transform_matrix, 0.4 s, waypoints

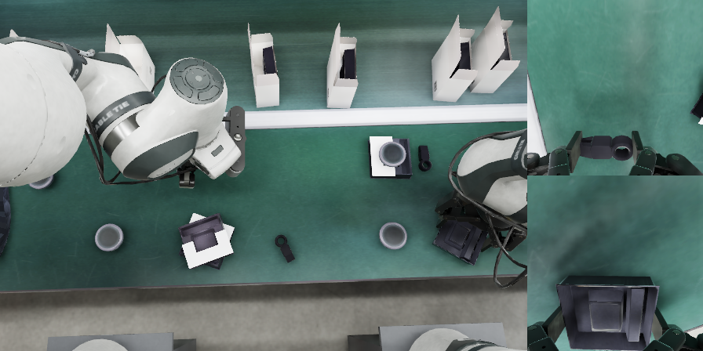R 239 -383 9, -26 17 -95, -54 -84 0, 89. L 400 159 37, 2 21 -98, -100 3 -1, 56. Camera 120 11 852, 29 -1 -96, -3 -100 0
right matrix: 0.801 -0.541 -0.257 0.239 -0.514 -0.841 0.169 -0.383 -0.308 -0.003 -0.952 0.009; gripper: 0.089
left matrix: -0.023 -1.000 0.017 0.400 -0.978 0.026 0.206 0.159 -0.206 -0.012 -0.978 0.037; gripper: 0.056

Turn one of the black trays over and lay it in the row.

right matrix: 0.801 -0.541 -0.257 0.239 -0.514 -0.841 0.169 -0.383 -0.307 -0.003 -0.952 0.009
left matrix: -0.050 -0.999 0.012 0.405 -0.970 0.051 0.238 0.162 -0.238 0.000 -0.971 0.019; gripper: 0.037
